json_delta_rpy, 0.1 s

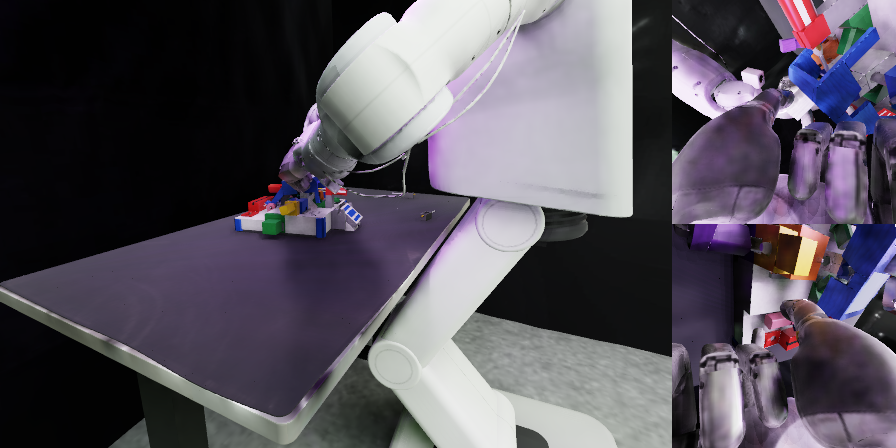R 554 -58 83, -32 43 -84, -89 17 43, 32, tips -40 -74 200, -37 -113 198, -18 -75 99, 1 -78 90, 19 -87 80. L 455 27 146, 19 -87 -46, 95 28 -14, 17, tips -41 84 194, -41 110 196, -17 75 101, 3 76 93, 21 82 84. Camera -30 775 243, 47 -85 -26, -88 -48 0

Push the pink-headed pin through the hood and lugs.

{"right": {"grip": 0.36}, "left": {"position": {"x": 4.3, "y": 1.2, "z": 3.9}, "rotation": {"roll": -0.3, "pitch": 1.7, "yaw": 0.0}, "grip": 0.12}}
